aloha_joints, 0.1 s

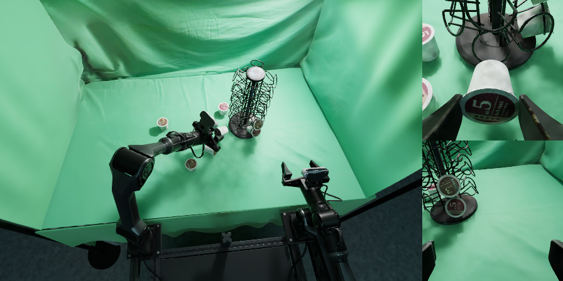R joints 4 0 1 -3 20 7, 176 -286 151, 95 6 -30, 3 -100 -9, 100. L joints -31 109 -58 66 -22 -46, 373 -11 79, 44 -69 -57, -84 -55 1, 48. Camera -163 46 991, 48 -3 -87, -8 -100 -1
[-0.533, 1.911, -1.006, 1.146, -0.382, -0.805, 0.48, 0.073, 0.000, 0.021, -0.046, 0.348, 0.127, 1.00]

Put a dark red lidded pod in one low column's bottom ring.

[-0.530, 1.912, -1.007, 1.141, -0.380, -0.802, 0.43, 0.073, 0.000, 0.021, -0.046, 0.348, 0.127, 1.00]
